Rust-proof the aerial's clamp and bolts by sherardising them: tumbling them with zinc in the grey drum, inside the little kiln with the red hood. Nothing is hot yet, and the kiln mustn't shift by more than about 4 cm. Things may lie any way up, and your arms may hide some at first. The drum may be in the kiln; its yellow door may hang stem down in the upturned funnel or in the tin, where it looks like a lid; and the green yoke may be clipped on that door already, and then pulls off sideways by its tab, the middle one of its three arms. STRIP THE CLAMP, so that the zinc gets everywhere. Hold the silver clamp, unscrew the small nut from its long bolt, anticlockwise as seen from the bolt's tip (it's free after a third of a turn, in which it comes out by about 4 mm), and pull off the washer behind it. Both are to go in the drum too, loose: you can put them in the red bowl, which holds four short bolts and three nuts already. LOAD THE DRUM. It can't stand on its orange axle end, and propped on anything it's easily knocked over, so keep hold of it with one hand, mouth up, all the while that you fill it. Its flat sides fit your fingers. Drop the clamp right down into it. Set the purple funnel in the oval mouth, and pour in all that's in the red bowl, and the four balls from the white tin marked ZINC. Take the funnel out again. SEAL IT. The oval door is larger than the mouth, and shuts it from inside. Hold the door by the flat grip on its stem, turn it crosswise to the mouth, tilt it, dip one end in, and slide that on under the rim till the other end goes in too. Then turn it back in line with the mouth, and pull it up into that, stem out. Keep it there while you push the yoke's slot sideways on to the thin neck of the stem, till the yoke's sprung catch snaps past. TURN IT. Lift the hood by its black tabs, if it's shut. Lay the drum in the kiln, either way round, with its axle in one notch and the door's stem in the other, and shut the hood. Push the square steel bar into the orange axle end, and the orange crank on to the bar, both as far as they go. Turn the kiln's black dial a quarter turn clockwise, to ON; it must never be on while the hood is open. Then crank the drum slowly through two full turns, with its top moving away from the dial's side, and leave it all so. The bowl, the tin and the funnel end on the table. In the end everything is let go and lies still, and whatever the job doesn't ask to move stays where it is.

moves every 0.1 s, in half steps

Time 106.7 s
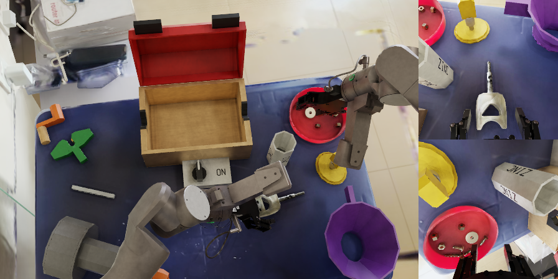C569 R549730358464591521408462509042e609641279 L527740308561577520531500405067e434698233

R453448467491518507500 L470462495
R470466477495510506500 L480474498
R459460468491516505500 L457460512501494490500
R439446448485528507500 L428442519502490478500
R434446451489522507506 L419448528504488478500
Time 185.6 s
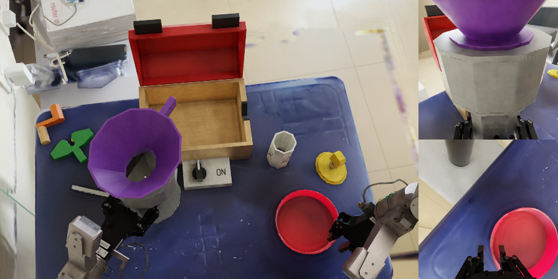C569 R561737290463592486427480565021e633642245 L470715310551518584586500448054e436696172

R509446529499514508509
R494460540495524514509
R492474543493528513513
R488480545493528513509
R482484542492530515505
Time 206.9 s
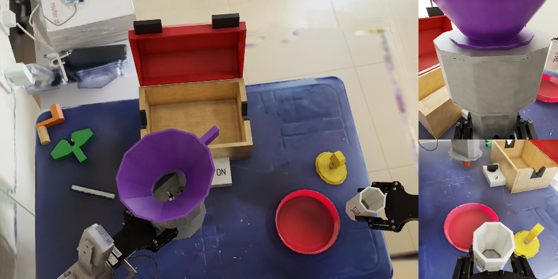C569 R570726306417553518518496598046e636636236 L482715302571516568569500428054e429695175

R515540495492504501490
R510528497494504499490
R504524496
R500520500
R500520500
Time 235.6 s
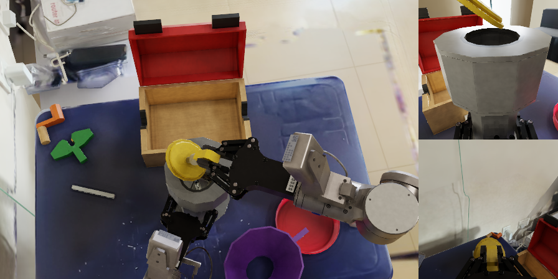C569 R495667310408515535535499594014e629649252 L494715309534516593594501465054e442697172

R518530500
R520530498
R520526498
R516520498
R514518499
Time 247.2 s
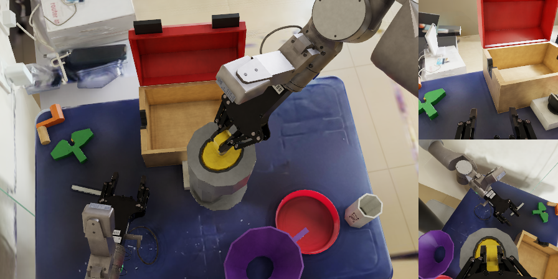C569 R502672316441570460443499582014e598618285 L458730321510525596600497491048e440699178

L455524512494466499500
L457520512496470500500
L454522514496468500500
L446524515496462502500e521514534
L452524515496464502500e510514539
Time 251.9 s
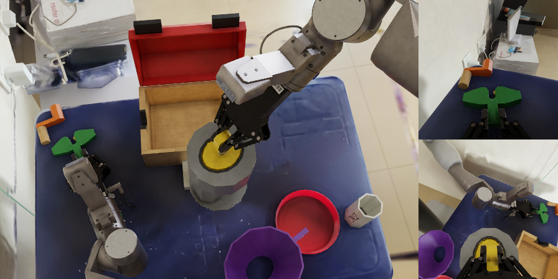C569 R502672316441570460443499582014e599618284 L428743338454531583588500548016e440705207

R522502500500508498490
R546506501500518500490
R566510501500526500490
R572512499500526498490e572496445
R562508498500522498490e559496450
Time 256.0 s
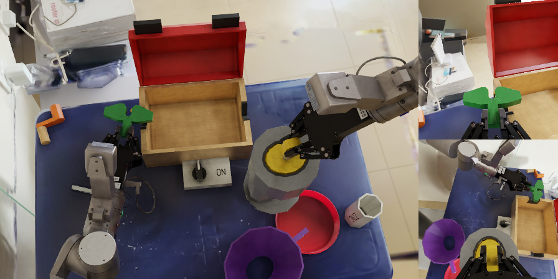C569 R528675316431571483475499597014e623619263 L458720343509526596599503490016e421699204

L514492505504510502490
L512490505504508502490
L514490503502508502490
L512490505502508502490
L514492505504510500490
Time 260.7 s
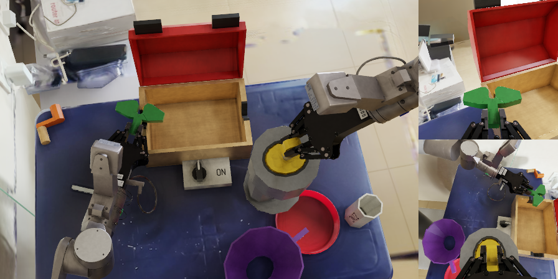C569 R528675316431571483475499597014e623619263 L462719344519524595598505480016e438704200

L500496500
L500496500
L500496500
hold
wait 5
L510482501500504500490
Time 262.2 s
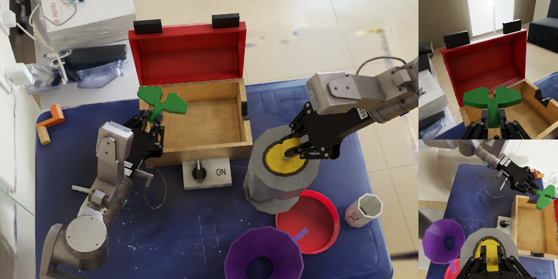C569 R528675316431571483475499597014e623619263 L476700342537525590592503461016e434704205

L572412479502532498490
L575414471502536500490
L574428461500536502490
L575434455500536502490
L567456452500534502490
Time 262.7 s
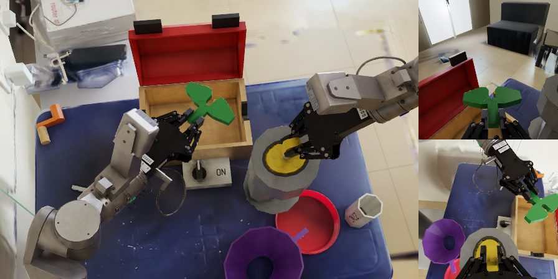C569 R528675316431571483475499597014e623619263 L496682332564525573575502434016e428701215

L553470453500530502490
L542484458498524502490
L541492456498524502490
L541500448496526504490
L535502451496522504490
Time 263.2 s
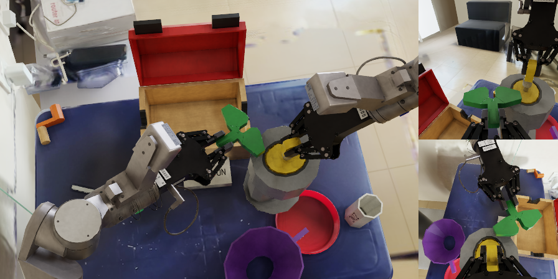C569 R528675316431571483475499597014e623619263 L507680320578528555557502418016e423699218

L519500474500512502490
L514506477500510502490
L517510472498512502490
L515510471498512502490
L512508477498510502490
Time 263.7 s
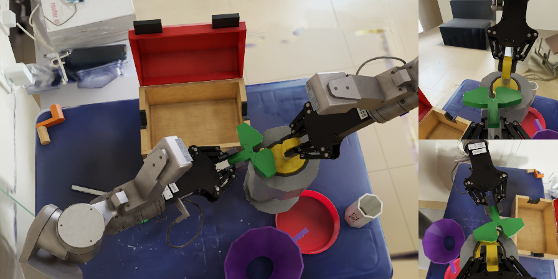C569 R528675316431571483475499597014e623619263 L511681313583529547549501413016e420698218

L510508481498508502490
L508506485498506502490
L507504487498506500490
L507504487498506500490
L507506487500506502490
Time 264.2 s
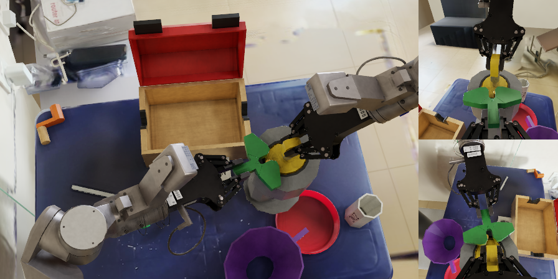C569 R528675316431571483475499597014e623619263 L514682309585531542544501410016e419697218

L505506488
L503502494
hold
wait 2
L504504500498502500490
L506506503
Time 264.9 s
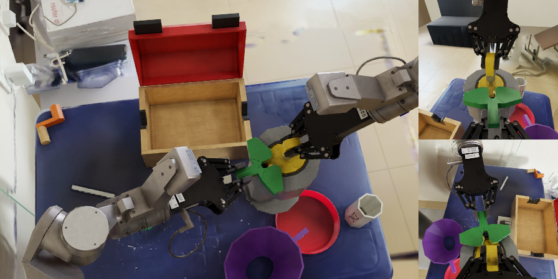C569 R528675316431571483475499597014e623619263 L514683308586531541543501410016e419697218

L513506507498502502490
L523504510
L527500513
L525500513
L515500508
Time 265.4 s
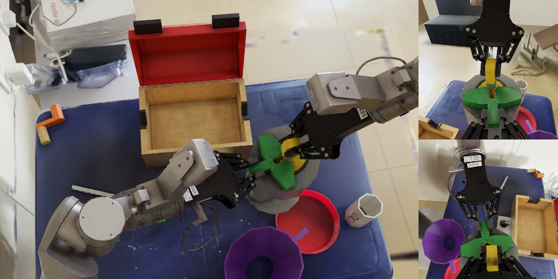C569 R528675316432571483475499597014e623619263 L520684310586532540542500409016e422697223

L512500505
L513500507
L511500507
L512500505
L514500505
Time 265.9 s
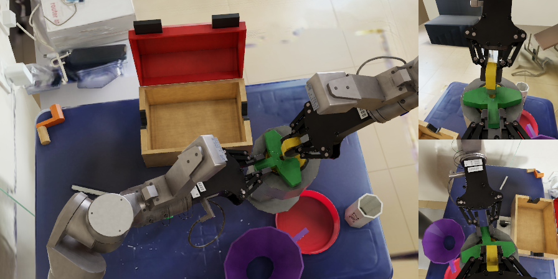C569 R528675316432571483475499597014e623619263 L522684312586532540542500409016e424698225

L510500503
L510500503
L514500505
L512500505
L506500503
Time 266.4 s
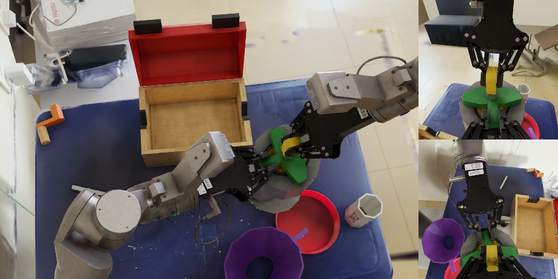C569 R528675316432571484475499597014e623619263 L524684313586532540542500409016e426698226

hold
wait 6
L502500498500500500521
L502500498500500500521
L502500498500500500516
hold
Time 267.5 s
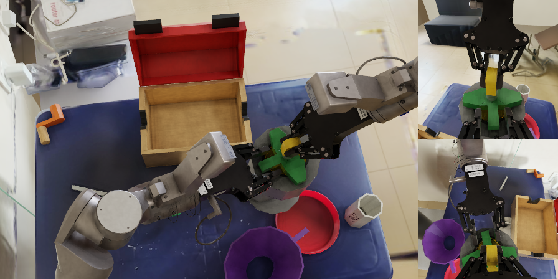C569 R528675316431571483475499597014e623619263 L525684313586532540542501409035e425698226

hold
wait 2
L490496495
L479492492
L473490489
L475490489
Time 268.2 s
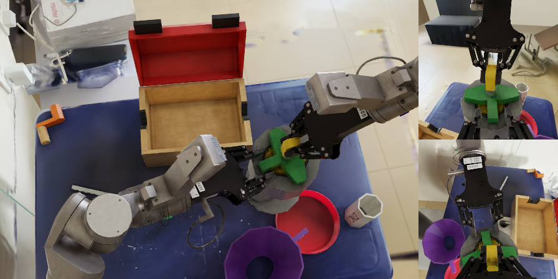C569 R528675316431571483475499597014e623619263 L521682311586532540542501409035e423697224

L479492490
L482494494
L484496494
L484496494
L485496492
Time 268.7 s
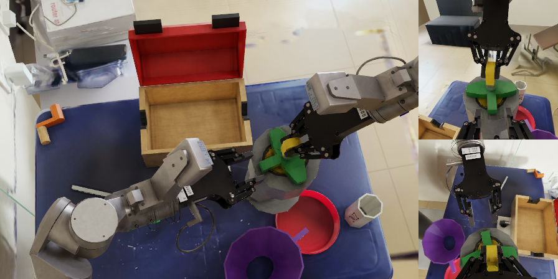C569 R528675316431571483475499597014e623619263 L517681309586532540542501409035e421697222

L486496495
L490496495
L494498497
hold
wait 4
L500504502500500500506
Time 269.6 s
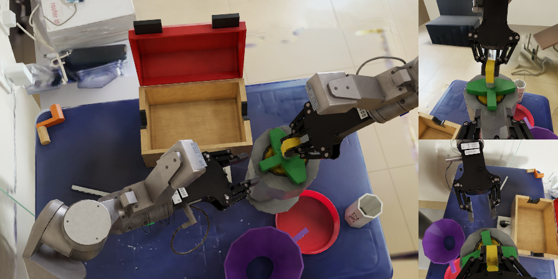C569 R528675316431571483475499597014e623619263 L516680309586532540542501409036e420697221

L500506502500502498506
L500514502500504496516
L500522504500506496514
L497542508501512492514
L499556510503516488507
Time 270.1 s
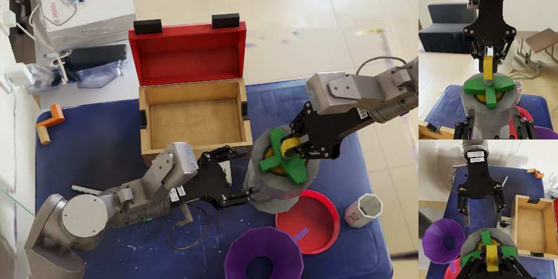C569 R528675316431571483475499597014e623619263 L516685309591526534535501406057e419696220

L495574512501512492508
L497574508499510494505
L497566506498508496500
L500540504
L502528502500502498507
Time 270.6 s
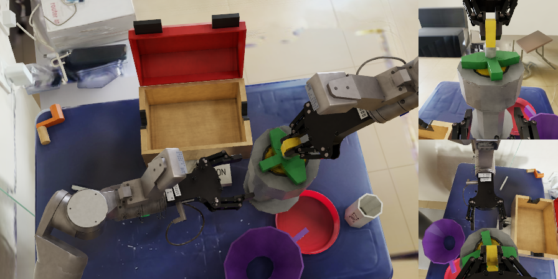C569 R528675316431571483475499597014e623619263 L515699311594521527528500404064e419697219

L504528502502504496507
L502532502
L502526502500504498500
L502520500
L502518502
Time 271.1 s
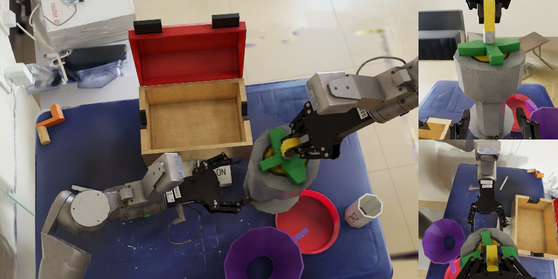C569 R528675316431571483475499597014e623619263 L515705311595519525525500403069e420697219

L502514502500502498500
L502514500
L502514502500502498500
L502508500
L502504502
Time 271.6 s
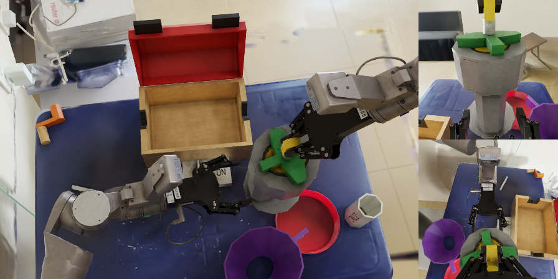C569 R528675316431571483475499597014e623619263 L515708312595518523524500403069e421698220

hold
hold
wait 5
L512500503
L523500506502498500500
L535502512
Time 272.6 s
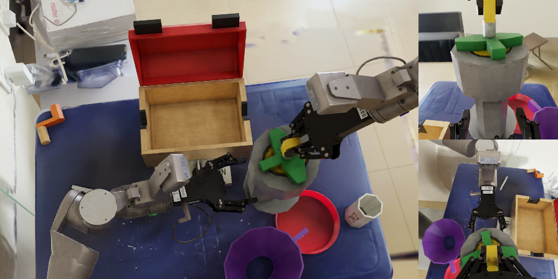C569 R528675316431571483475499597014e623619263 L518708313595518524524501403069e423698221

L537504510
L531504509
L517504508
L514504505
L516504506
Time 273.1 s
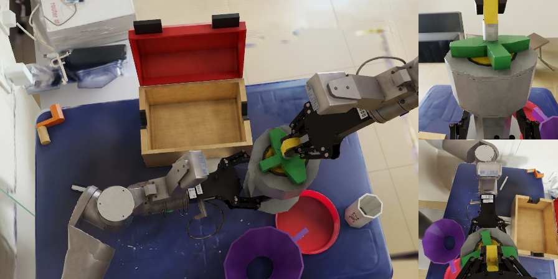C569 R528675316431571483475499597014e623619263 L525709314595518524524501403069e427699224

L516502506
L514502505
L514504505
L514504505
L512502505
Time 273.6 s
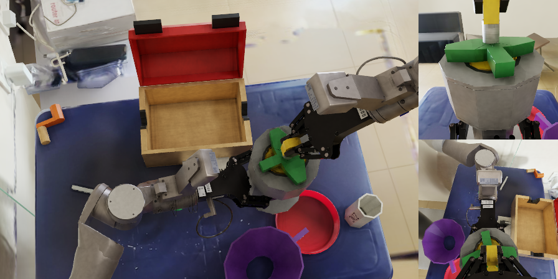C569 R528675316431571483475499597014e623619263 L528710315595518524524501403069e429699225

L506502503500500500468
L502502502500500500468
L500502502500500500480
L500500500500500500485
L498500500500498500485
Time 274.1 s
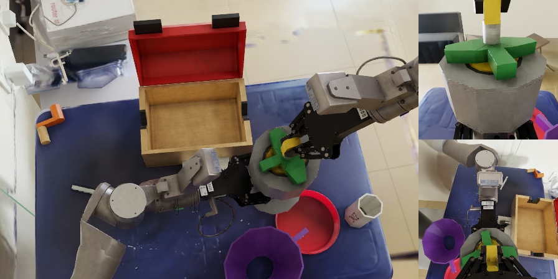C569 R528675316432571483475499597014e623619263 L529710315596517524524501403054e429699226

L498500500500498500485
hold
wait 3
R500504498500502500525
R500510496498504498525
R512500499498504498519
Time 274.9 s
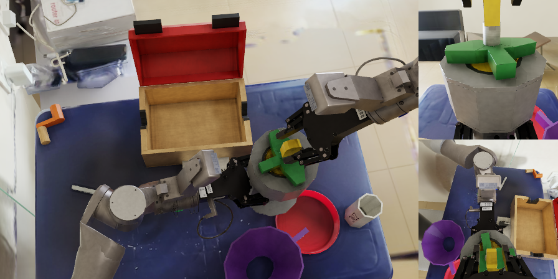C569 R527674315431571484476499597035e624619263 L528711315595519525525500403054e429699225

R524490502 L504490502
R543470508 L504492502
R557454514 L504492502
R539470514 L502494500
R515494508 L502494500
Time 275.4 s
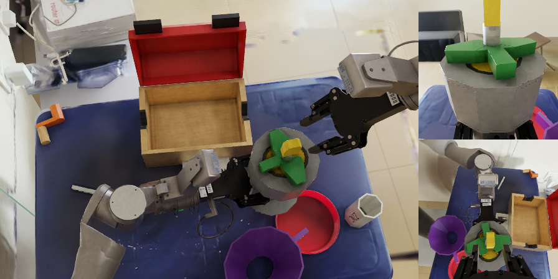C569 R535666317431571485477498597037e626619260 L529711315595518525525500403054e429699225

R506508501 L502494500
R506508501 L502494500
R506510499 L502494500
R506510499 L502494502
R506508499 L502496502
R504508498
R504510498
R504510498
R504510498
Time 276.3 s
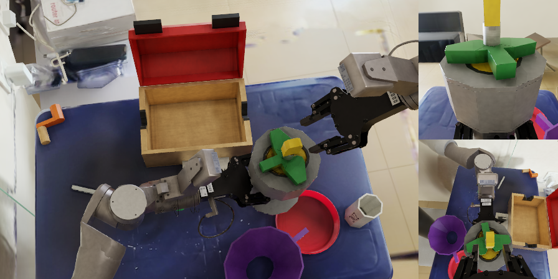C569 R535666317431571485477498597037e626619260 L529710315595518524525501403054e429699225

R504508498
R504508498
R504508498
R504508498
R504508498
R502506498
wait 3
R498504498502496502505 L482490494506500499490
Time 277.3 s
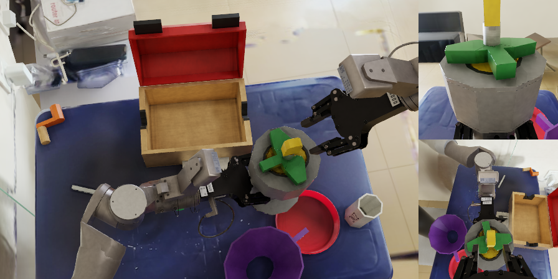C569 R536667317431571484476499597038e626619259 L528710315595517525525501403054e429699225

R494506495505494507505 L467478491510500497490
R493510493509494511515 L449470485517498496490
R491510491511492513513 L441466482521498494490
R489510491513492515508 L440466480519498492490
R493508493507496509500 L459480486511498495490
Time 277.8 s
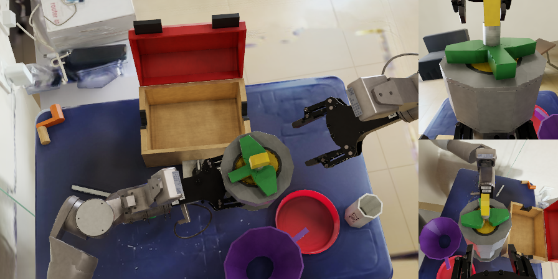C569 R533670315425565486471488595053e628622257 L516701312596508528527515405054e422698217

R493508491507494509507 L459480486514498497490
R487508491513490515506 L450468481521498494490
R489512491513490515500 L443466482523498494490
R487516487514490517500 L450468479527498495490
R483518484518488522500 L454464477533496493490
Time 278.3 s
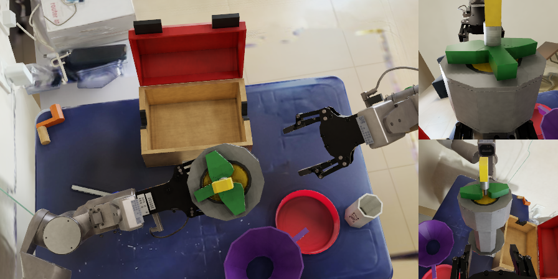C569 R530672313418555486465471589059e629626256 L505692308595495530529534411054e417697211

R482522482518486524500 L468468479535498491490
R482522482518486524500 L478476482537498494490
R484522482516486522500 L497486486535498493490
R484522482516486522500 L515488487535498493490
R485520486516488520505 L525494490531498495490
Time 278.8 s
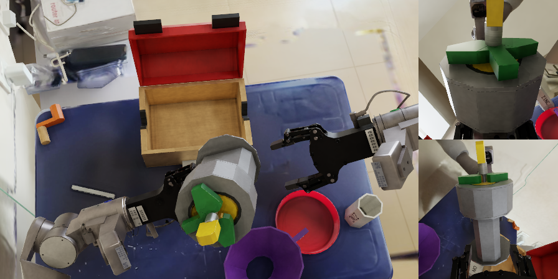C569 R525676308409539483463448577060e629629256 L504686303594480526533561428054e420699208

R489518489511490515505 L523498494523500494490
R491514493509492513500 L519500496517500496490
R492512495507494509500 L514498499512498497490
R493510493507494509506 L508498501506498499490
R491508493509494511506
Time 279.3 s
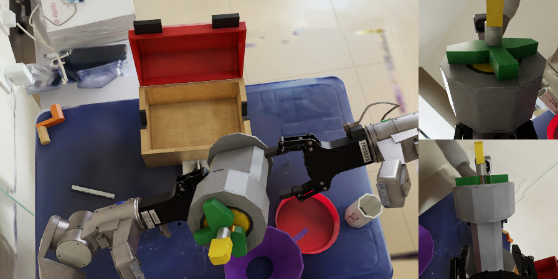C569 R523679306407530480465437569067e628631259 L508685302594474523534569436054e425701209

R490510495509494511500 L498502504
R490508495509494511500
R492506497505496507500
R496502500
hold
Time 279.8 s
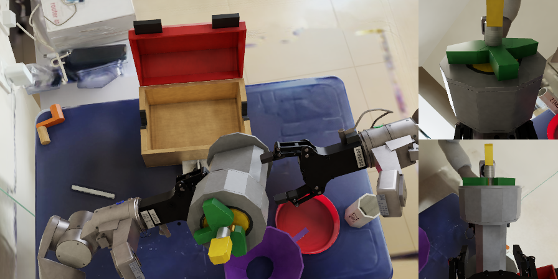C569 R522681305406526478466432565069e627633261 L507685302594474523534569436054e425701209

R498496502
R498496502
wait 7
R490500501500498500500
R482502500500496502500
R470506495
R469514493
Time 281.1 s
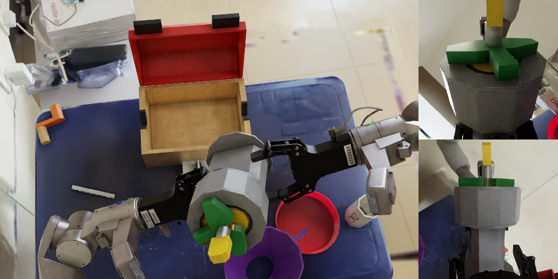C569 R517681305406525477466431564069e625633263 L507685302594474523535568436054e425701209

R471512489
R483508492
R487504493e498516504
R484506494e498518502
R485506490
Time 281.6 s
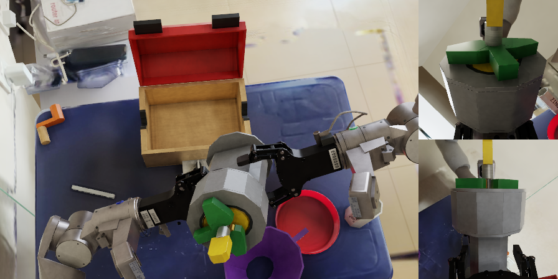C569 R512682304406525477466431564069e624636265 L507685302594474523535568436054e425701209

R487506493
R487504493
R487506493
R489504493
R494502495498498500469
